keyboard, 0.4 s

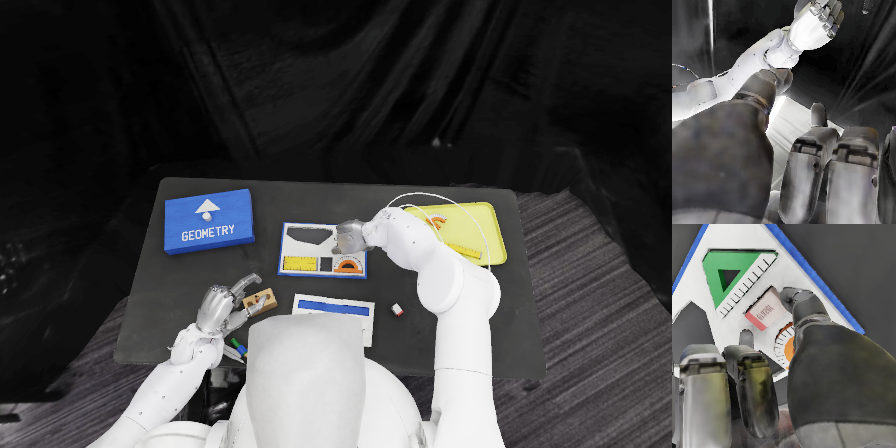R 42 1121 462, -1 93 37, 100 3 -4, 47, tips -50 -69 201, -48 -125 200, -22 -77 99, -3 -78 93, 16 -85 82. L -192 987 285, 81 28 52, -29 -57 77, 34, tips -50 71 198, -50 113 197, -28 75 100, -8 77 94, 9 86 86. Camera 1154, 0 90 43, 100 0 0

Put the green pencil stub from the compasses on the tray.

R> r23 z3 L> z2
